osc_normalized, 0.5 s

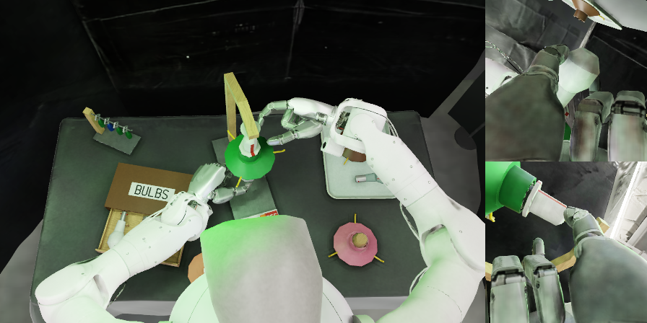R 478 -36 340, -42 85 -31, -91 -37 20, 46, tips -53 -67 200, -49 -123 200, -26 -78 97, -6 -80 91, 13 -86 81. L 460 11 124, 24 -85 -47, 96 13 26, 44, tips -49 71 197, -49 127 198, -25 79 97, -4 81 92, 15 86 82. Camera 48 38 1169, 40 -2 -92, -3 -100 0

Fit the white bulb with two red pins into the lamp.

[0.000, 0.000, 0.000, 0.000, 0.000, 0.000, -0.01, 0.000, 0.000, 0.000, 0.000, 0.000, 0.000, 0.000, 0.000, 0.000, 0.000, 0.000, 0.000, 0.000, 0.000, 0.000, 0.006, -0.010, 0.061, -0.053, -0.027, 0.045, 0.41, 0.000, 0.000, 0.000, 0.000, 0.000, 0.000, 0.000, 0.000, 0.000, 0.000, 0.000, 0.000, 0.000, 0.000, 0.000]
